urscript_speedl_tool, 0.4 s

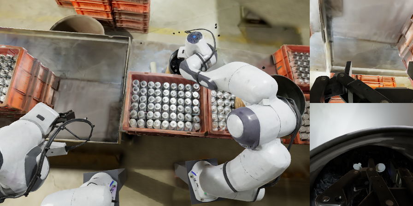R 299 937 507, 26 96 8, 47 -6 -88, 27. L -351 667 143, -6 88 48, -99 -2 -10, 88. Camera 1027, 5 96 28, 100 -5 0

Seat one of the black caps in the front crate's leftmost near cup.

speedl(in_tool([0.000, 0.000, -0.001, 0.00, 0.00, 0.00]), a=5) # right
rq_move(177) # right
speedl(in_tool([0.000, 0.000, 0.000, 0.00, 0.00, 0.00]), a=5) # left
rq_move(0) # left
